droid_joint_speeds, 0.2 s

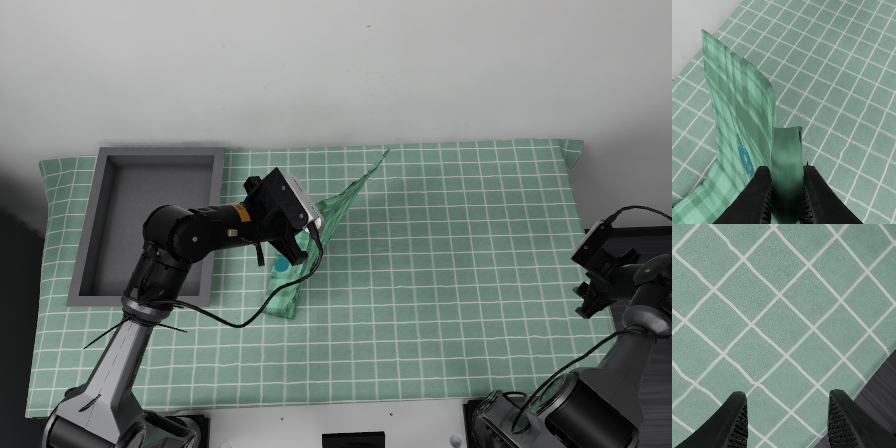R joints -45 83 -62 11 63 -95, 229 -475 170, 25 -2 -97, 68 -70 19, 36. L joints -26 85 -96 -32 64 39, 306 29 373, 36 -66 -65, -88 -48 0, 11. Camera 13 3 1046, 38 -2 -93, -5 -100 0

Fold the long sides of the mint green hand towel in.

[0.00, 0.00, 0.00, 0.00, 0.00, 0.00, 0.65, -0.32, 0.27, -0.05, 0.12, -0.04, 0.01, 1.00]
